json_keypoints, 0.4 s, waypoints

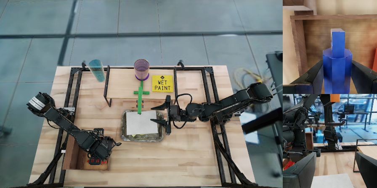R -42 -55 248, 6 100 -1, 100 -6 0, 50. L -170 240 33, 1 0 -100, -100 0 -1, 32. Camera -300 -7 1038, 42 1 -91, 0 -100 -1
{"right": {"points": [-48.8, -174.5, 249.1, -76.5, -52.6, 247.9, -6.9, -56.7, 248.2]}, "left": {"points": [-171.3, 240.6, 152.8, -196.4, 240.4, 32.6, -144.5, 240.3, 32.9]}}

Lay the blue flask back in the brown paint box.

{"right": {"points": [-48.7, -174.5, 249.1, -76.7, -52.6, 247.9, -6.6, -56.7, 248.2]}, "left": {"points": [-171.3, 241.1, 148.2, -202.4, 240.9, 27.9, -138.1, 240.6, 28.5]}}
